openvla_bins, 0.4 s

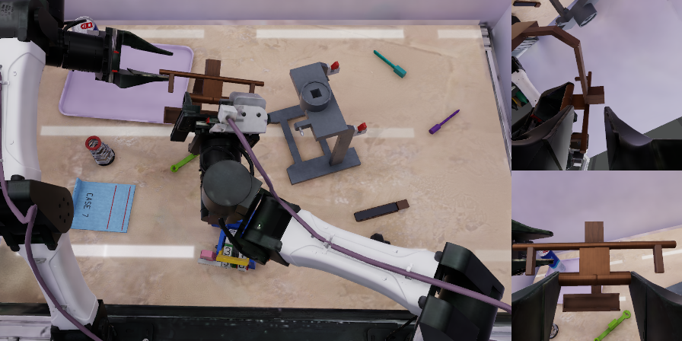R -67 -107 671, -6 -95 31, 94 5 33, 70. L -150 -168 696, 88 3 47, 17 -96 -24, 31. Camera 907, -2 -37 -93

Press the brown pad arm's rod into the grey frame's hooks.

121 127 128 133 119 131 87 128 128 128 128 128 128 93
